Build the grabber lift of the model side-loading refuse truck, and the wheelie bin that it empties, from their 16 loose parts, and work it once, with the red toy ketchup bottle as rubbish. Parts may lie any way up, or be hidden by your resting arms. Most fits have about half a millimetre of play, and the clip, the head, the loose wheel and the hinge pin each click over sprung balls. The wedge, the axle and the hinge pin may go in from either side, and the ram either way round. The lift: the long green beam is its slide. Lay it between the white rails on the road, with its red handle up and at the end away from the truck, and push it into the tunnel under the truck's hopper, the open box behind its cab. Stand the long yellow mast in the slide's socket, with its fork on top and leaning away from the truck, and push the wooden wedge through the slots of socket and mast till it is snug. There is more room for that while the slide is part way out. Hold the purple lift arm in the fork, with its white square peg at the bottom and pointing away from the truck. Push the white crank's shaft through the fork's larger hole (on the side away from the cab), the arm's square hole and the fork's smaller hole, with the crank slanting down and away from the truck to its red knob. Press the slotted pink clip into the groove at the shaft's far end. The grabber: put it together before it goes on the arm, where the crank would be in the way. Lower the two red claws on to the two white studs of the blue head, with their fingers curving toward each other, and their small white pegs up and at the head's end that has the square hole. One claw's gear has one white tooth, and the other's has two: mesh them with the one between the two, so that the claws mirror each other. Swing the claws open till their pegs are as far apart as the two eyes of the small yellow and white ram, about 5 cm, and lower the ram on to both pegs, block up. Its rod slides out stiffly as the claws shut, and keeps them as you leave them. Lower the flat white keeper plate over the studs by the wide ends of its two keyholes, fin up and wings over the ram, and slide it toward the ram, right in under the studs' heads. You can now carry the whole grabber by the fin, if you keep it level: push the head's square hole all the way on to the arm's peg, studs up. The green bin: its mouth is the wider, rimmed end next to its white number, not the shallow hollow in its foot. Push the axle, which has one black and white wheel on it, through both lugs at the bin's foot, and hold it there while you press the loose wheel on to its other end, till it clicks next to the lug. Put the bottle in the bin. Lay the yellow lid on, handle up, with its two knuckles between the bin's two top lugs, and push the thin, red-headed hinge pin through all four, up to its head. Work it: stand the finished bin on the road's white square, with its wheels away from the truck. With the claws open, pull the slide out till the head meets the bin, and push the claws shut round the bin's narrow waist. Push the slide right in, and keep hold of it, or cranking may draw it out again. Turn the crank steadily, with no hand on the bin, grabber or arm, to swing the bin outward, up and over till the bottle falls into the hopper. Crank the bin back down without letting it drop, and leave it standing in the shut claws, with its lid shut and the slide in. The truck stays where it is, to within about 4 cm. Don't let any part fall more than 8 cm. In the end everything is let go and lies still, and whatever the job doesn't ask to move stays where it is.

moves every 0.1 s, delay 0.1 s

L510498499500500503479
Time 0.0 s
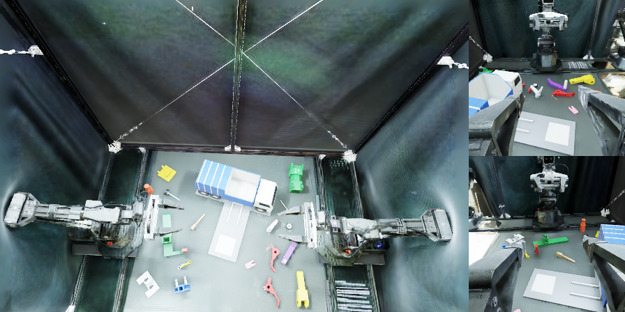C564 R548738300400501500500505600063 L464746308600499504504495400063

L519495498499500506479
L527501495498501512489
L531507493497502516500
L520520491497502520500
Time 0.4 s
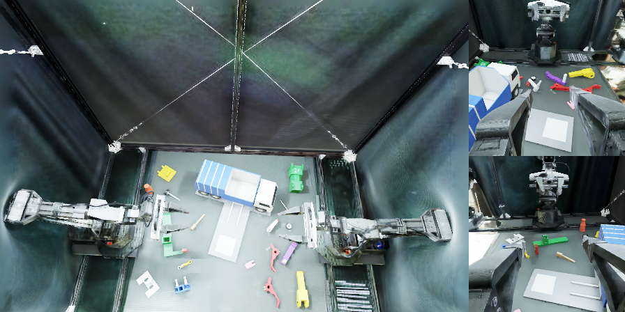C564 R548738300400501500500505600063 L472750306598517503504493400043

L507528491497502520500
L496532492496501520500
L490533493497501520500
L493519495499501513500
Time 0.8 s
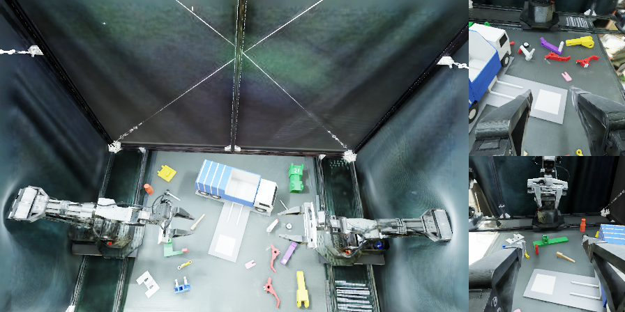C564 R548738300400501500500505600063 L471762303592540500505489401043

L491518496499501513500
L488522496499500516500
L491515497499500511500
L489516496500500512500
